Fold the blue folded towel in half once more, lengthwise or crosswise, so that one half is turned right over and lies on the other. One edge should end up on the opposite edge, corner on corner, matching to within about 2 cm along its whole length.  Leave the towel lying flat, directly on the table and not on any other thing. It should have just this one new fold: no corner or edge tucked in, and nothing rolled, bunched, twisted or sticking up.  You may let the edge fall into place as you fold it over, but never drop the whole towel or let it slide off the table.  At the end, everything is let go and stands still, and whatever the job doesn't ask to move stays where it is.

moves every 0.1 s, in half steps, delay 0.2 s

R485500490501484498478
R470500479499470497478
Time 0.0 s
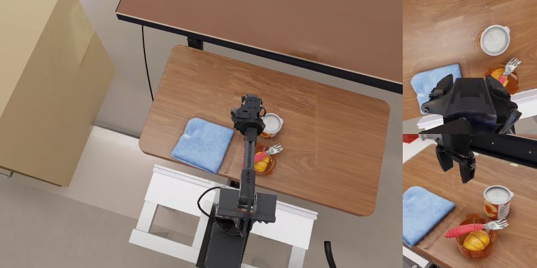C575 R528725318506600504415503553056

R461504474497460496487
R461500476499460497500
R461502474502460496500
R461504474502460496500
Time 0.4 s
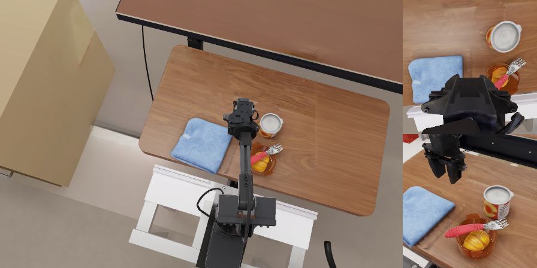C575 R521726314506600503405505532035

R463504475500460496500
R462504477502460496500
R462508477501460498500
R463512475499460497500
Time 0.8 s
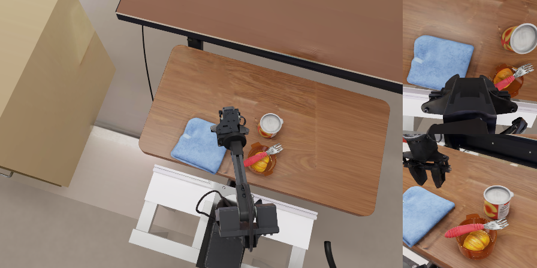C575 R514727310508600505400508503035

R465512476500460496500
R465514476502458496500
R465516476502458496500
R466518474499460497500
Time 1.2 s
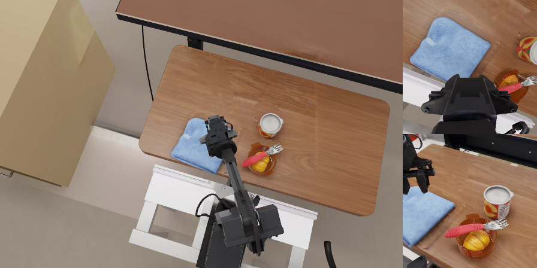C575 R507730306508599507404510474035

R467520477499460497500
R470522479501460498500
R472526480500458496500
R472530480500460496500
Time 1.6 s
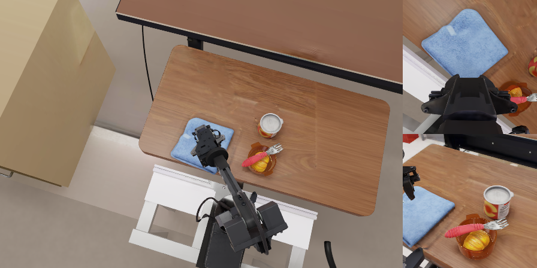C575 R500733301507599510415511448035

R474532480499460497500
R478536480498460495500
R482534482498464495500
R486530484497468496500
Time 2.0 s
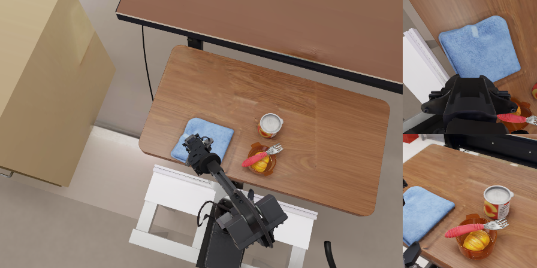C575 R495739299506599513434514427035

R490526488497474496500
R495516491499486497500
R497514492499490497500
R496514494499486497500
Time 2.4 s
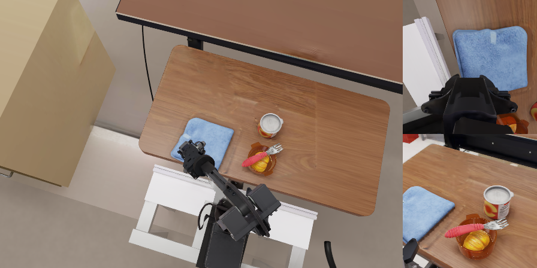C575 R493743297506599513448514416035

R496516494498484499500
R497516492498486499500
R497516492499488497500
R496514494499488497500
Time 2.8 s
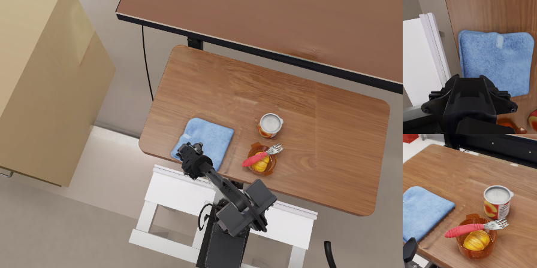C575 R492746296505599514456515411035

R498508495500494500500
R500504496
R500502496
R500500496
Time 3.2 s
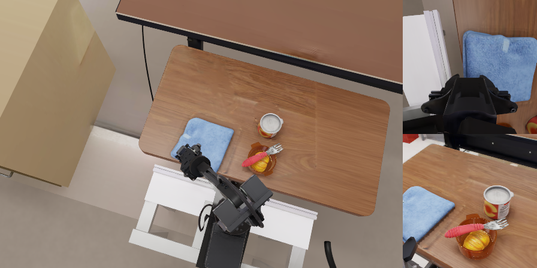C575 R491748296505599514461515409035

R502500496
hold
R502500496
R503502495
R502500496
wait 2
R499506497
R499512497
R502510496
R502512496
R502516496
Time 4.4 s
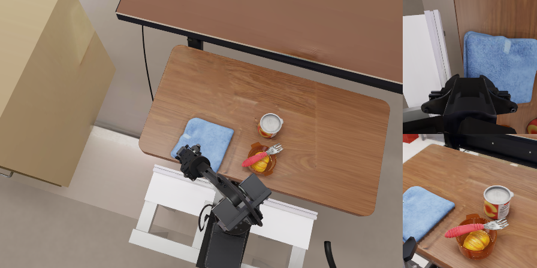C575 R491749296505599514462515409035

R502512496
R502512496
R501514498
R502512496
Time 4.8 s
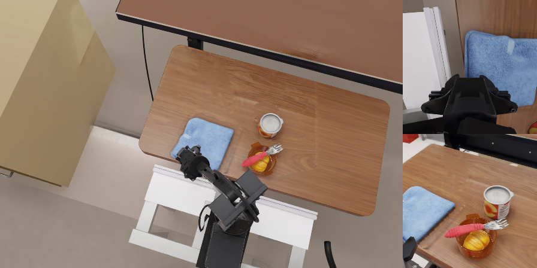C575 R491751296505599515463515409035

R502510496
R502514496
R502512496
R502512496
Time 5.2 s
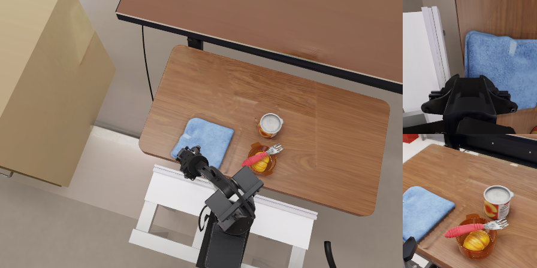C575 R491753296505599515463515409035

R501514498
R502512496
R500500500500500500500
R500500500
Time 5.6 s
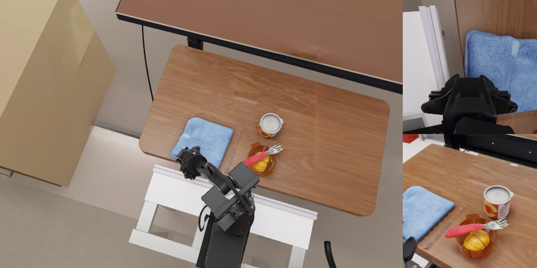C575 R491755296504599515463516409035

hold
hold
R501502498500502500466
R501502498500502500465
R501502498500502500479
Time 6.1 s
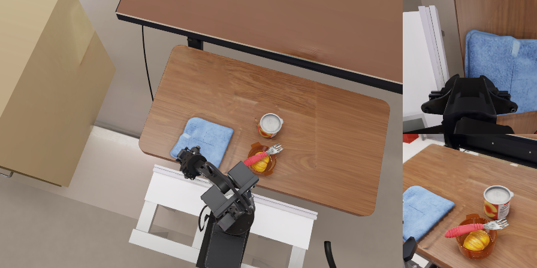C575 R491755297504599516463516408021

R504502497498502499492
R502502496498502499492
R502502496498502499492
R502502496
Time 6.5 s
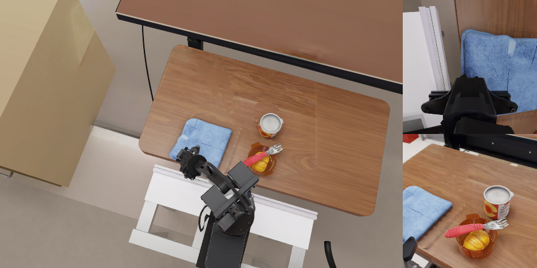C575 R491755297504599516463516408009

R502502496
R502502496
R502502496
R502502496
R502502496
R503478499484502505509
R503456504468502511500
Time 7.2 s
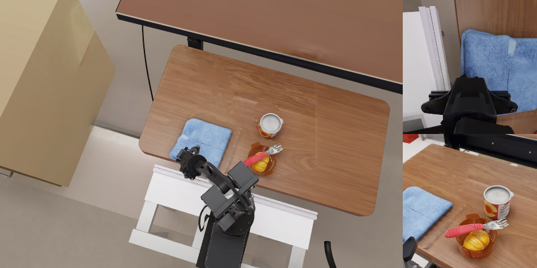C575 R491755297504599516463516408009

R505452513463506515500
R501456525469506518500
R505464527467506517500
R506468528466506519500
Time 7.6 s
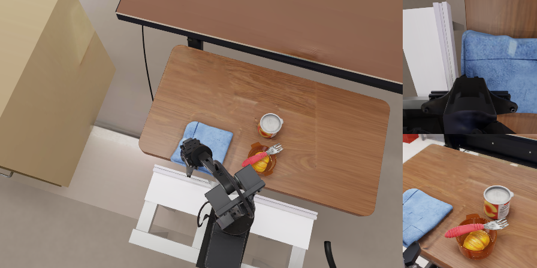C575 R492749295499599488465488407009

R510472529464506518500
R512476530465506516500
R510478534465504516500
R512480535464504518500
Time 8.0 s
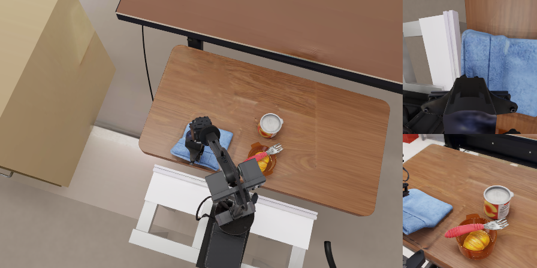C575 R493743299488592463466461414009

R514486536464504518500
R514490536464506518500
R514494536464504518500
R515496537464504518500
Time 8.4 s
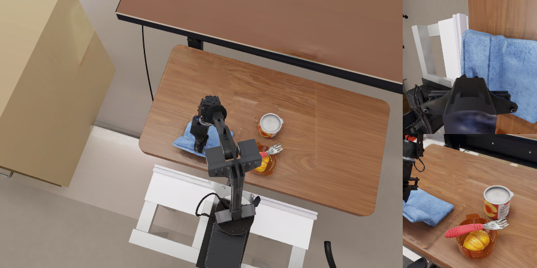C575 R495740305478576439471436429009

R515500537465504516500
R515502537465504516500
R513506533464504518500
R512508530466504519500
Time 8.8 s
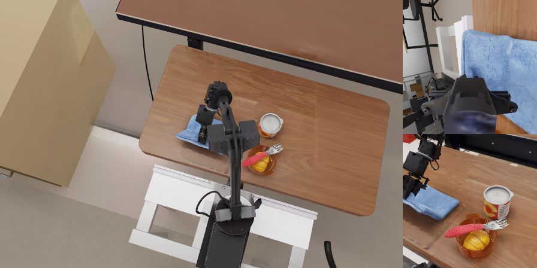C575 R498740311471555421478416450009

R510506521480502513500
R510506516484502510500
R507504517483502512500
R507506517481504511500
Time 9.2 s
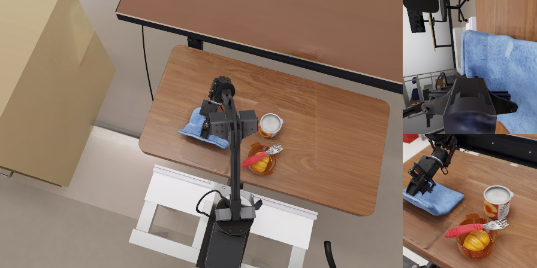C575 R499741314467536413484407467009

R508504515487504509500
R507506512495504506500
R508508511
R507510512
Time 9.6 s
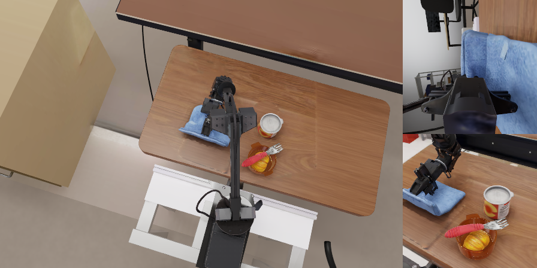C575 R499743316466525409489403478009

R506508510
R505504507
R504504504
R504504504
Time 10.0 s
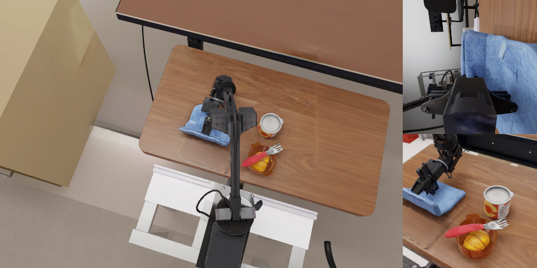C575 R500744317466524409489403479009

R504502504
R506502505
R504504504
R504504504
R504504504
R506502505
R506502505
R504504504
R504504504
R504502504
R504504504
R504504504
R504504504
R506502505
R504504504
R504502504
R504502504
R504502504
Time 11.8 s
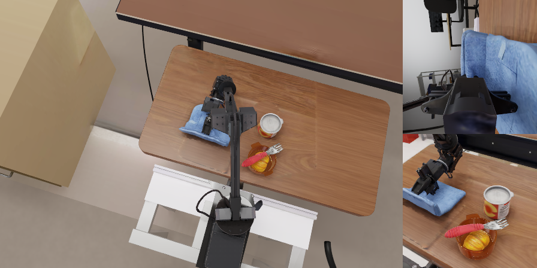C575 R500744317465524409490403479009

R504502504
R503502504
R504502504
R501492494
R496480485
R493472479
R489472472
R495466488
R502464505
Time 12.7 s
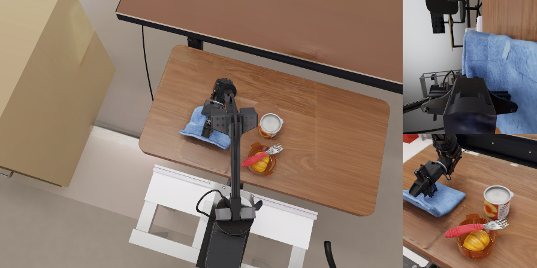C575 R499741313464522410489403481009

R507472526
R512478539504500500500
R514492545511500496500
R518502540512502495500
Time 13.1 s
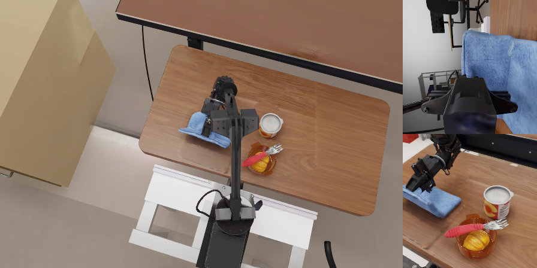C575 R499737316464525410491403477009

R514502525507502495500
R513504520
R512508517502500496500
R511510514502500496500
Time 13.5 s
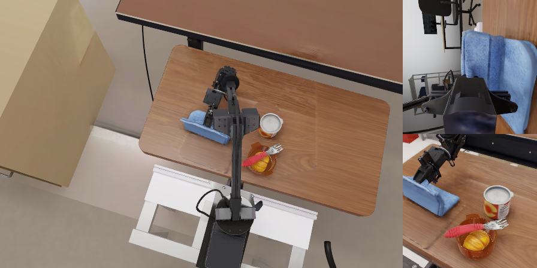C575 R501738322463531412490405470009

R510506512504500497500
R510506512
R508508511
R509510509
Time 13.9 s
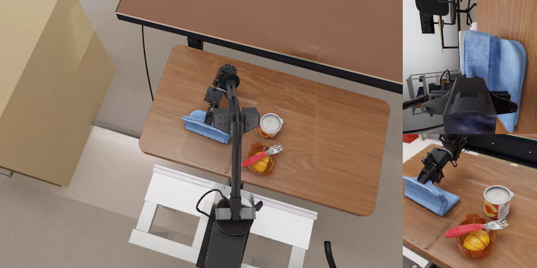C575 R502741324464532413489405470009

R507508508499502497500
R506502505
R507498504
R505494503
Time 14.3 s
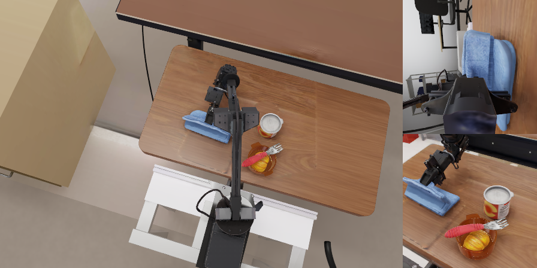C575 R502743325464532412489405470009

R505494503
R505494503
R505494503
R504494504
R505494503
R504494502
R504494502
R504494502
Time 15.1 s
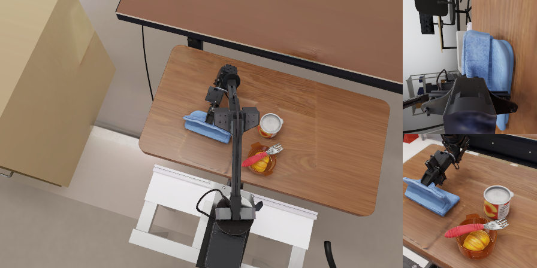C575 R502743325463532413488405471009

R504496500
R504494502
R504494502
R504494502
R504494502
R504496502
R502496501
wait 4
R503510504504498497500
R505522509508498497500
R504522511513500497500
R504520511513502497500
R505520513514502494500
R506520519517500493500
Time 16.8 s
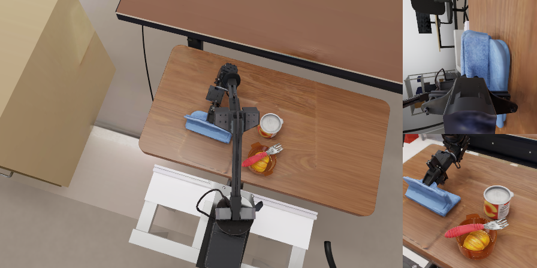C575 R503744326465535413487406468009

R505518512512500495500
R504520511513500497500
R504522511513500495500
R505524512514500494500
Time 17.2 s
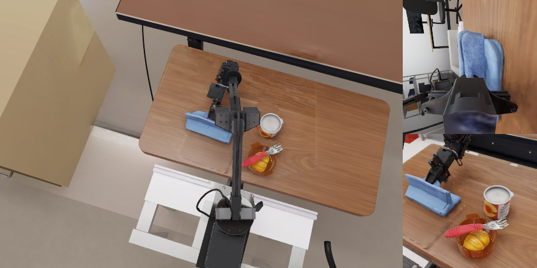C575 R504744329466541416484409462009

R504526511517500493500
R502520510516500495500
R501514507511500496500
R499506502
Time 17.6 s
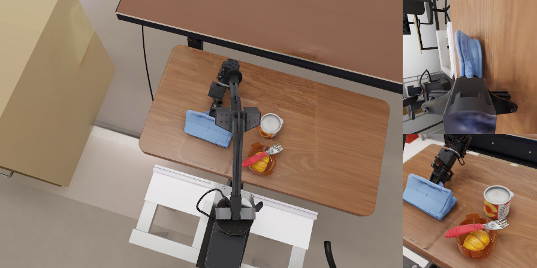C575 R505748331468552421479414453009

R499504502
R499504502
R497506501
R497504501
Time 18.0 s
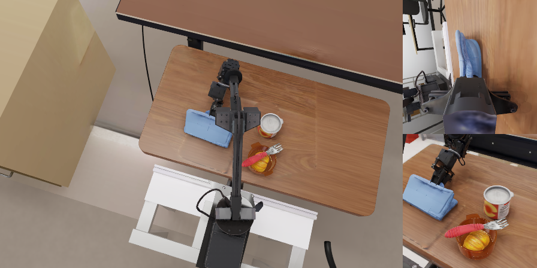C575 R505749332468553421479415452009

R497504501
R497504501
hold
R498504499
R497504501
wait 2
R500502500502498501514
R500502500502498501512
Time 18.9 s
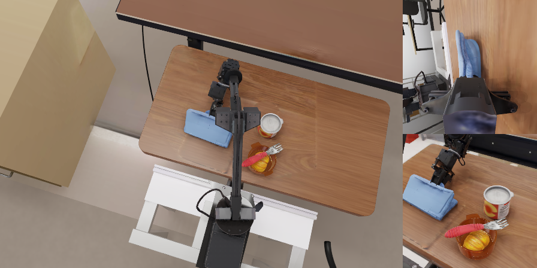C575 R505749332468553422478415451009

R498502499502500501507
hold
hold
hold
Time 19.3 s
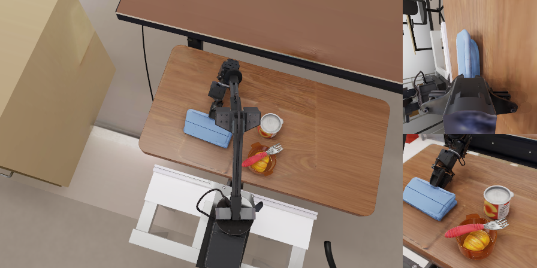C575 R506749332468554422478416451020

R505498513
R513494529504498500500
R517476538516498495500
R518464536522500491500
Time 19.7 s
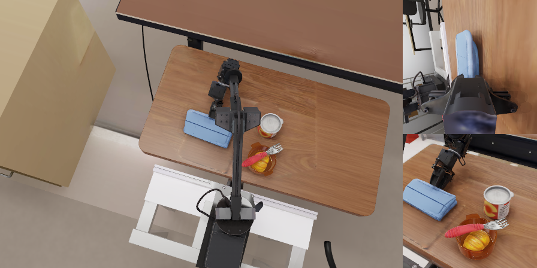C575 R506749334468556423478417448020

R514444529529502487500
R511426528536500486500
R508420520537502485500
R505426513534502486500
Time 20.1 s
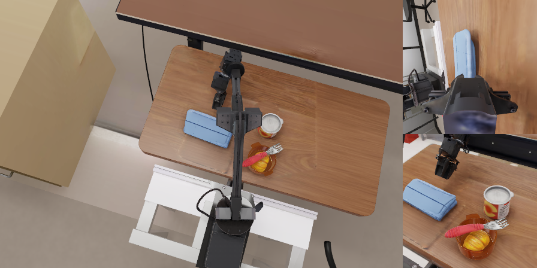C575 R509740340474570434475429435020

R500456504518502491500
R497482501506500496500
hold
hold
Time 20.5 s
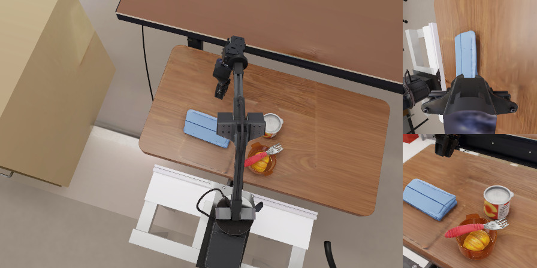C575 R510730342477581446470442424020

hold
hold
hold
hold
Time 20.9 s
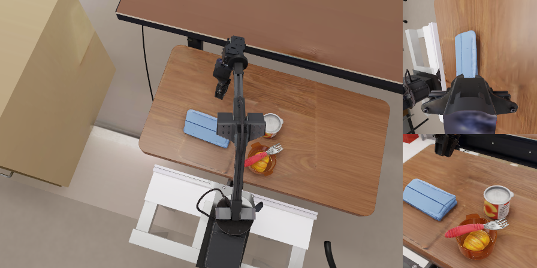C575 R510730342477581446470442425020

hold
hold
hold
hold
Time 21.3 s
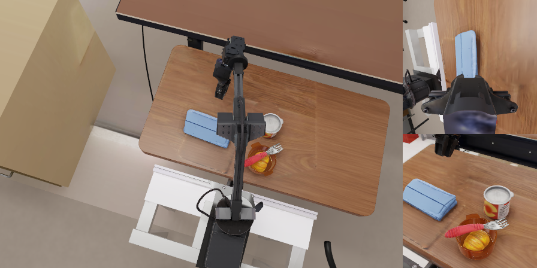C575 R510730342477581446470442425020

hold
hold
hold
hold
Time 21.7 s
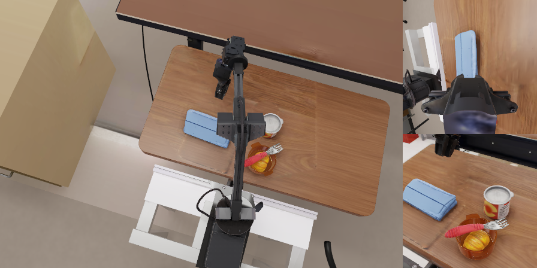C575 R510730342477581446469442425020

done
